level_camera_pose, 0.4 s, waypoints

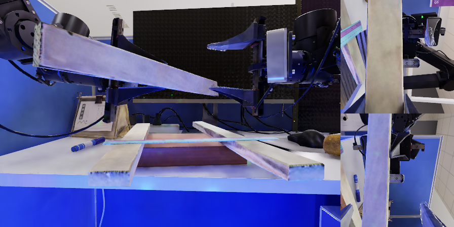R 84 -65 359, -100 1 4, -1 -100 1, 70. L -22 -48 329, 99 12 -6, 11 -99 -4, 38. Camera 125, 0 5 100, 100 0 0
R521484340400501504499400501070 L495488332599512494511401496038

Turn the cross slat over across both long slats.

L495484329600503494503400499000
